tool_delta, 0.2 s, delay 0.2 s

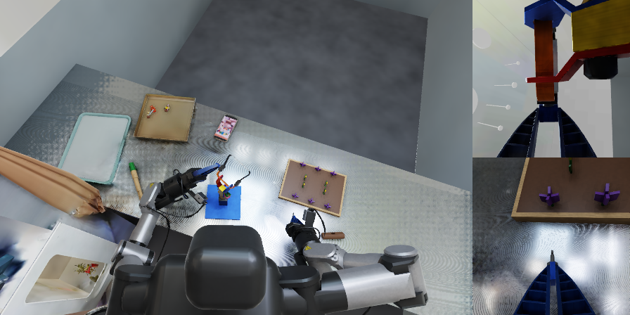R 276 1148 247, -4 74 68, 96 20 -17, 6. L -63 938 411, 86 -42 30, 31 89 35, 21. Camera 1193, 2 90 43, 100 -2 0

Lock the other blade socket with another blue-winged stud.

R514406494544475510494 L500500500500500500479
